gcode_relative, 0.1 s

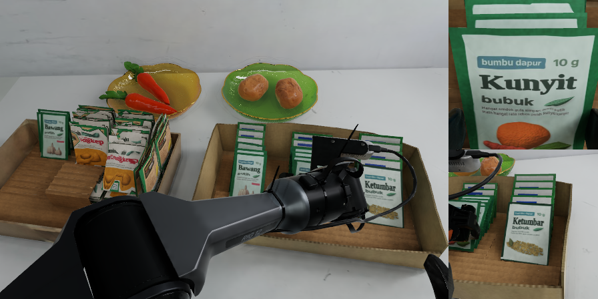R 178 -280 140, 96 7 -27, 5 -100 -8, 100. L 368 -132 37, 58 -11 -81, -19 -98 0, 75. Camera 6 22 530, 70 1 -72, -1 -100 -2

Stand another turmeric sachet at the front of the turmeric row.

T2 G91 G1 X0.0 Y-0.4 Z0.0 A0.0 B0.0 C0.0 S70.6
